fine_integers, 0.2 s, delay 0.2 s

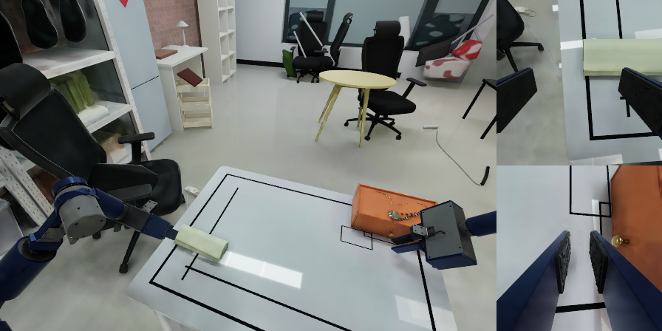R 525 -448 46, 32 42 -85, 92 -35 17, 19. L 541 247 98, 42 -19 -89, -41 -91 0, 86. Base. Camera 113 -3 654, 80 0 -61, 0 -100 0
52476,-44761,4621,-23349,-16865,-7867,1881,54131,24661,9831,28896,-6261,7025,8600,0,0,0

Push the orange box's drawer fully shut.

48872,-46192,8522,-23357,-16803,-7898,5009,54146,24644,9846,28877,-6284,7034,8600,0,0,-4
